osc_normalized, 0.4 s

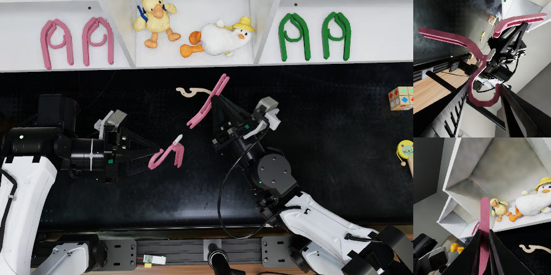R 305 -45 237, 88 47 9, 39 -59 -71, 11. L 195 86 237, 1 -96 -28, 43 -25 87, 46. Camera 67 -9 891, 24 -2 -97, -2 -100 1

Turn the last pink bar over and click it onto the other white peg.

[-0.029, -0.006, 0.022, 0.000, 0.000, 0.000, 1.00, 0.008, -0.030, 0.017, -0.002, 0.004, 0.009, 1.00]
